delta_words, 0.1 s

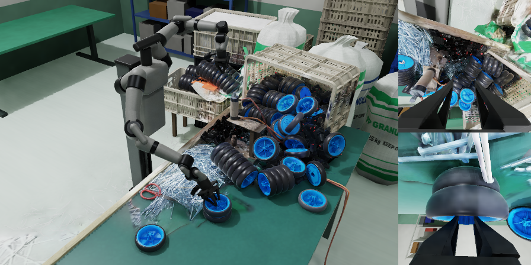R 85 1218 1189, 53 77 -35, 55 0 83, 27. L 146 863 1916, 17 98 9, 32 -14 94, 44. Camera 1287, 0 56 83, 100 0 0

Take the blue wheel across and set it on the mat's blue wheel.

R open 17 L right 0 open 1
